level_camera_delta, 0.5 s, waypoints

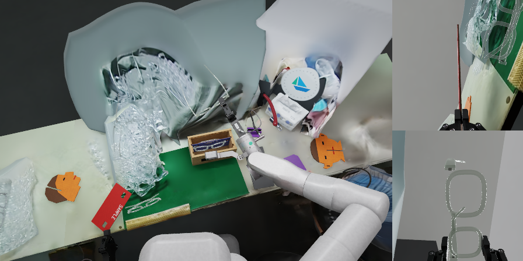R 88 826 510, -49 -24 84, -15 -92 -35, 46. L -335 1078 109, -20 -9 98, 25 96 14, 2. Camera 1133, -1 90 44, 100 1 0

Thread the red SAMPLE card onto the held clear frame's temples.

R500500500500500500455 L495491497499499502498
